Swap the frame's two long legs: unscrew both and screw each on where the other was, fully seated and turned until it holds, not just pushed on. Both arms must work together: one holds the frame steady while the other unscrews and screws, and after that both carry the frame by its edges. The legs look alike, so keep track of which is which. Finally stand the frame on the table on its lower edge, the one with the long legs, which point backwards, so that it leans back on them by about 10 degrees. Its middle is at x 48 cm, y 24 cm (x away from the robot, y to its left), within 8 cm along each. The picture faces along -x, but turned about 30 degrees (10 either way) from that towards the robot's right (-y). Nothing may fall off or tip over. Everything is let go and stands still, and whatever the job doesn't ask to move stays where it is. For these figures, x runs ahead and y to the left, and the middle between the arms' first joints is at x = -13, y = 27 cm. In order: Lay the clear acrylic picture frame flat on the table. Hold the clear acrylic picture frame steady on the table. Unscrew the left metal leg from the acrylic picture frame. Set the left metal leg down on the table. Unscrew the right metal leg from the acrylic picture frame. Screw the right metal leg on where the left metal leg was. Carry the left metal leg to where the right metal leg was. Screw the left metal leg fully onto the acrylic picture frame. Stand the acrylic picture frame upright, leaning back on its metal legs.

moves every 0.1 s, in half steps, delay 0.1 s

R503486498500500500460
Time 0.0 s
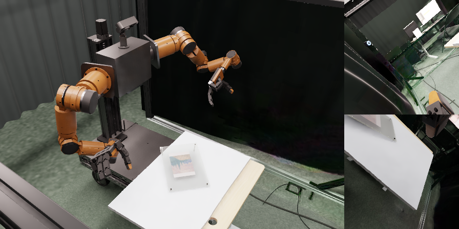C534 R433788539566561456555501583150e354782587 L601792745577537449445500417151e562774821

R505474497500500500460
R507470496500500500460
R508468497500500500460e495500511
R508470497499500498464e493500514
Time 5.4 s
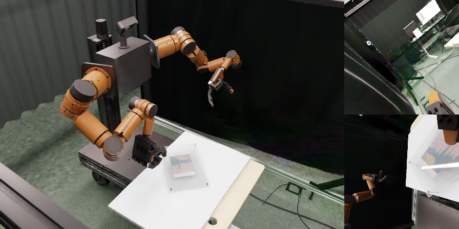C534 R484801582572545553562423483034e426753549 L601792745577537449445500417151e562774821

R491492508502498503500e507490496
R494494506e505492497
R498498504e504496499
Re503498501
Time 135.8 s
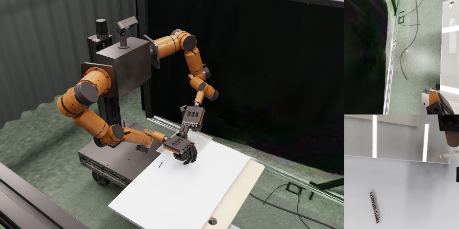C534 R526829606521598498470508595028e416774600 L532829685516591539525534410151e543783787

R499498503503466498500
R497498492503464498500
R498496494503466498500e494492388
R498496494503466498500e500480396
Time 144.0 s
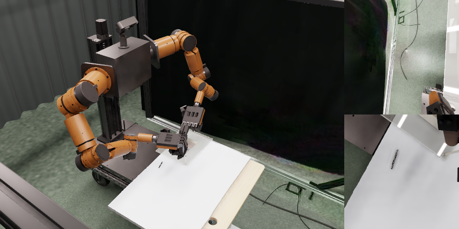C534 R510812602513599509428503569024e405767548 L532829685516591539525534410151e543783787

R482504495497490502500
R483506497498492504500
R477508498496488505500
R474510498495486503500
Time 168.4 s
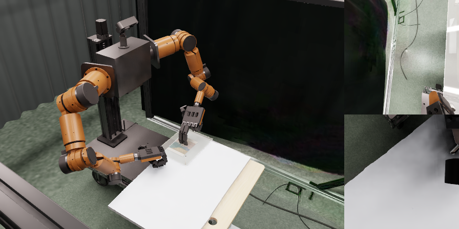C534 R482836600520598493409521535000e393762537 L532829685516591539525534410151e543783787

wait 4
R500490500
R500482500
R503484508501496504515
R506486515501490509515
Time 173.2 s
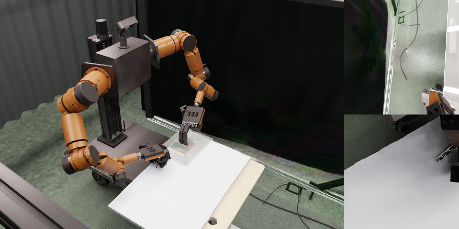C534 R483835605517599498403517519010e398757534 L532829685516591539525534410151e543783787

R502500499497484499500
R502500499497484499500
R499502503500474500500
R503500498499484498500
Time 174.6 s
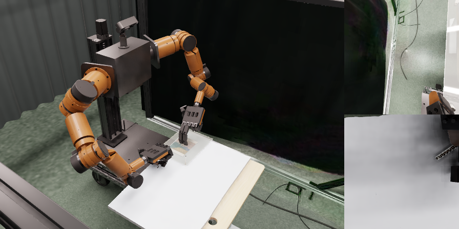C534 R482836607516599504403517481010e411748533 L532829685516591539525534410151e543783787

R501500502499474498500
R501500502499474498500
R501500502499472498500
R501500502497472499500
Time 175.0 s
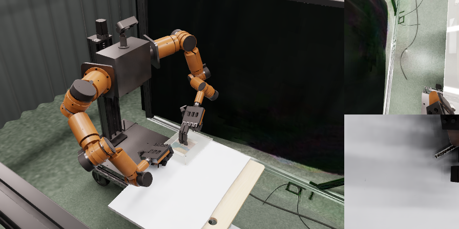C534 R482835607516598508411517459010e420747538 L532829685516591539525534410151e543783787

R499502503497474499500
R499500503499474498500e523520538
R499500503500474500500e521528546
R502500503500486500500
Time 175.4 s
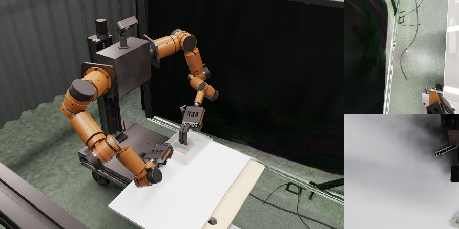C534 R481835608514599510420517443010e425748544 L532829685516591539525534410151e543783787

R502502503
R500502500
hold
hold
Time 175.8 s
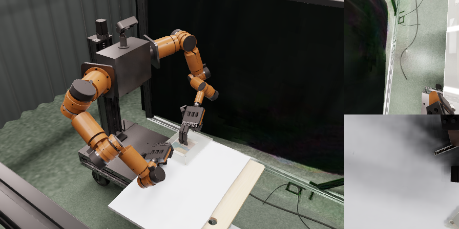C534 R481836608514599510422517440010e427750547 L532829685516591539525534410151e543783787

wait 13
R500496500
R500492500
R500486500
R500480500
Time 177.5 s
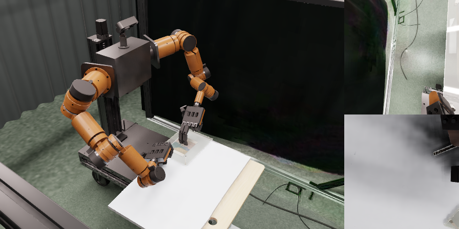C534 R481835608513599510422517440010e426749545 L532829685516591539525534410151e543783787

R498480497501516494511
R497480495502532492511
R487480492501536494513e419488434
R482482488501536494510e413500446
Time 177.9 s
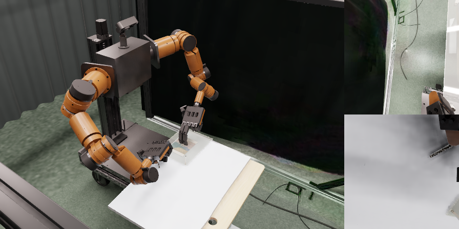C534 R481831608519598507414521453025e419744536 L532829685516591539525534410151e543783787

R479484487503534493512
R477490487503532493509
R482496491502520499500
R480498492502518499509
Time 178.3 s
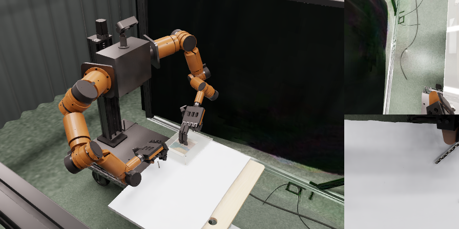C534 R477828605526597502407526475041e402745528 L532829685516591539525534410151e543783787

R478494486501526494510
R478498489502522496500
R479500490501520497510
R479500487501524497511
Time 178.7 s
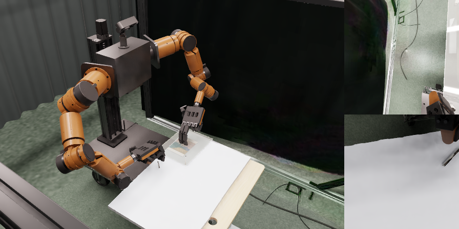C534 R473827602530595498405529491054e393748527 L532829685516591539525534410151e543783787

R478500489502522496500
R480500492502520496509
R483502492501520497510
R483502492501518497500
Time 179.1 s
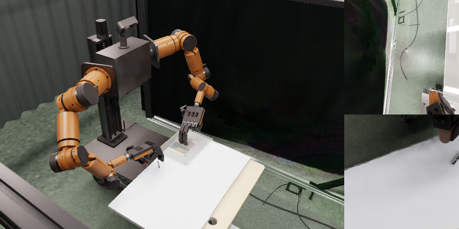C534 R469827599532594493406533507070e385752528 L532829685516591539525534410151e543783787

R484502494503514498500
R492500498502508499500
R493502497499510498500
R491502494501514497500
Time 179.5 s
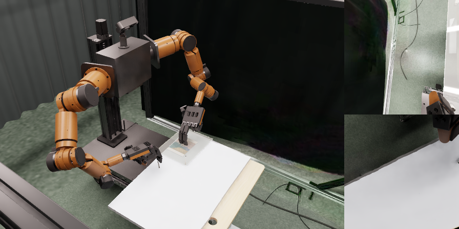C534 R467827598533594490408535517071e381755530 L532829685516591539525534410151e543783787

R489502495502512499500
R491502497501512497500
R493502497501510497500
R493502497502508499500
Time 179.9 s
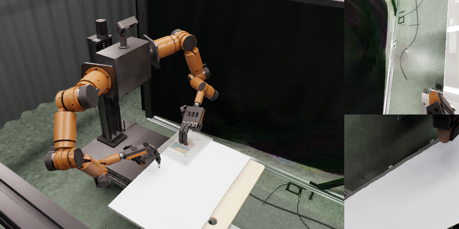C534 R465827596534593486411537526071e378759533 L532829685516591539525534410151e543783787

R493502497501510497500
R494502499501510497500
R494502499502510499500
R496502498502510499500
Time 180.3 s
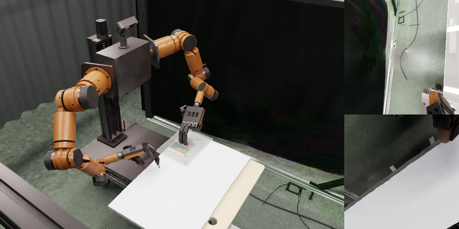C534 R464827596535592484413538532071e376761536 L532829685516591539525534410151e543783787

R497502499501508497500
R496502498499508498500
R496502498500508500500
R497502499502508499500
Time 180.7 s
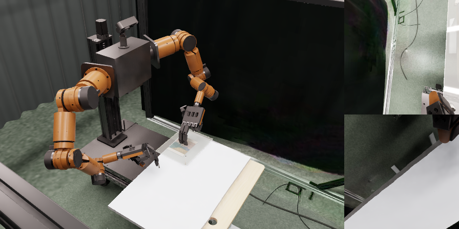C534 R463828595535592482416539538071e375764538 L532829685516591539525534410151e543783787

hold
R497502499499506498500
R496502498501512497500
R498504501501512497500
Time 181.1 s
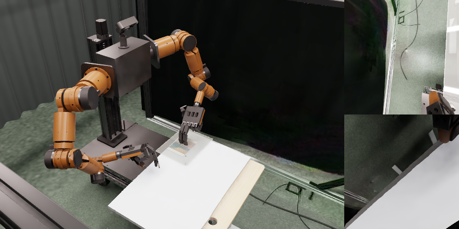C534 R462828595535591480419541543071e374767541 L532829685516591539525534410151e543783787

R498506501501512497500e504520524
R497504499501514497500
R498502501501510497500
hold
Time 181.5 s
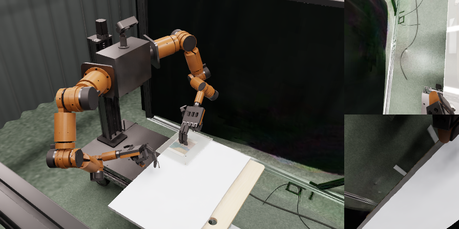C534 R462829594535591476425542551071e373770546 L532829685516591539525534410151e543783787

hold
hold
hold
R500502500
R500504500
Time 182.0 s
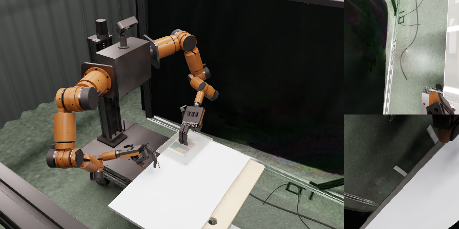C534 R462829594535591476425542551071e373771547 L532829685516591539525534410151e543783787

R500506500
R500506500
R500504500
R500504500
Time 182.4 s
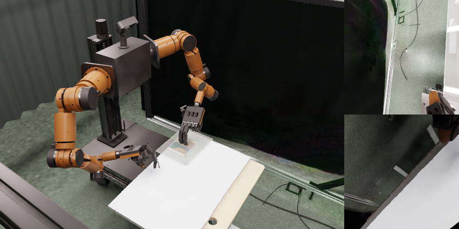C534 R462830594535591476425542551071e373772548 L532829685516591539525534410151e543783787

R500506500
R500506500
R500504500
R500504500
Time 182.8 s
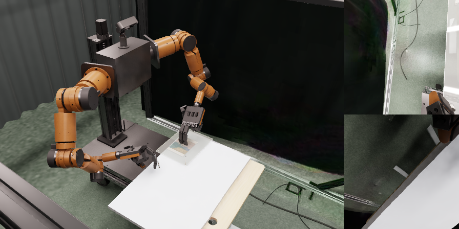C534 R462831594535591476425542551071e373772548 L532829685516591539525534410151e543783787

R503504501
R503504501
R500504500
hold
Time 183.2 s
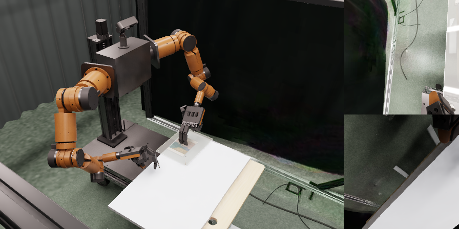C534 R462832594535591476426542551071e374772548 L532829685516591539525534410151e543783787

hold
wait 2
R502502499
R503502498
hold
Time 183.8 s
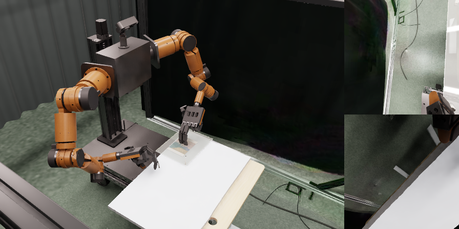C534 R462832594535591476426542551071e374772549 L532829685516591539525534410151e543783787

R503500498
R503500498
R503500498
R503500498
R503500498
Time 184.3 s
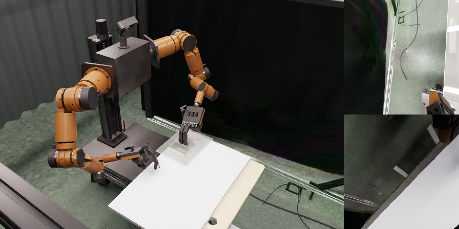C534 R463832594535591476425542551071e374772548 L532829685516591539525534410151e543783787

R503500498
R505500497
R503500498
R502500496
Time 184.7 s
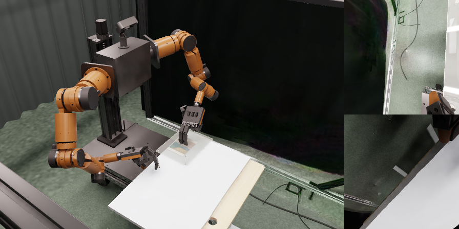C534 R464832593535591476425542551071e375772548 L532829685516591539525534410151e543783787

R502500496
R503500498
hold
R503500498
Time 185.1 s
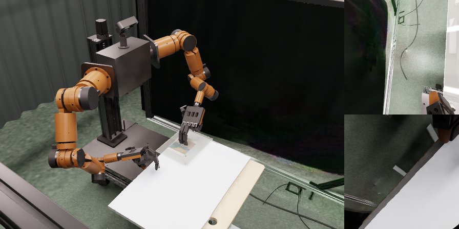C534 R464832593535591476425542551071e375772548 L532829685516591539525534410151e543783787

R503500498
R503500498
hold
R500500500
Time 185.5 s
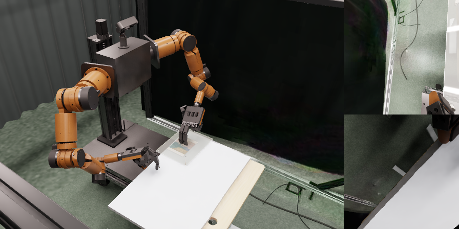C534 R465832593535591477425542551071e375772548 L532829685516591539525534410151e543783787

hold
R498500501
R498498501
hold
hold
